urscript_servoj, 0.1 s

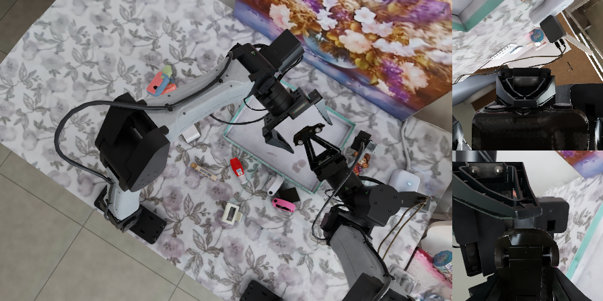R joints 4 105 38 67 -63 61, 380 -57 184, 40 92 0, 45 -20 -87, 35. L joints -17 119 98 -50 64 -79, 382 -49 189, -13 -90 -42, 81 -34 48, 98. Camera 161 21 769, 16 11 -98, 53 -85 -1
servoj([0.0630, 1.8272, 0.6660, 1.1646, -1.1036, 1.0600]) # right
rq_move(165) # right
servoj([-0.3024, 2.0852, 1.7168, -0.8699, 1.1138, -1.3842]) # left
rq_move(0) # left

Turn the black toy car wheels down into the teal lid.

rq_move(255) # right
servoj([-0.3013, 2.0731, 1.7079, -0.8562, 1.0887, -1.3815]) # left
